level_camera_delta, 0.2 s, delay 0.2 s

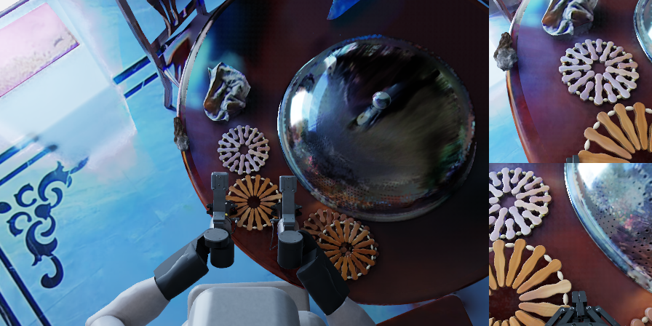R 112 1234 331, 3 76 65, 100 -1 -4, 0. L -75 1235 336, -1 76 65, 100 2 0, 0. Camera 1272, -1 94 35, 100 1 0

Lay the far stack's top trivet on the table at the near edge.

R501521454498496501500 L516520449498499498500
